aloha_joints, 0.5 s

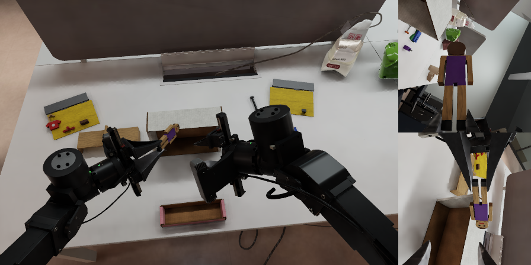R joints 27 98 92 -33 -28 -82, 395 -17 265, 39 73 -57, 67 20 71, 41. L joints -13 92 59 22 40 -106, 425 78 248, 55 -82 -15, 45 13 88, 20. Camera 164 0 748, 51 -3 -86, -6 -100 0
[-0.234, 1.613, 1.032, 0.378, 0.702, -1.855, 0.22, 0.467, 1.709, 1.614, -0.582, -0.488, -1.438, 0.47]

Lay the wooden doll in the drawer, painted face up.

[-0.290, 1.708, 1.025, 0.562, 0.880, -2.207, 0.10, 0.467, 1.709, 1.612, -0.582, -0.489, -1.438, 0.47]
